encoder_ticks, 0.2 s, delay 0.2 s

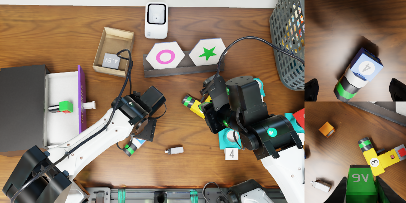R joints 20 61 58 -54 -6 -8, 248 -136 220, 48 29 -83, 52 -86 0, 27. L joints -42 90 60 -56 -3 -32, 209 72 92, 7 0 -100, -18 -98 -2, 72. Camera 26 34 900, 33 -2 -94, 0 -100 2
2276,2740,2711,1437,1977,1962,27,1566,3071,2725,1406,2020,1680,72

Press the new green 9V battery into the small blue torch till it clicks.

2276,2740,2711,1437,1977,1962,0,1550,2978,2663,1397,2041,1940,73
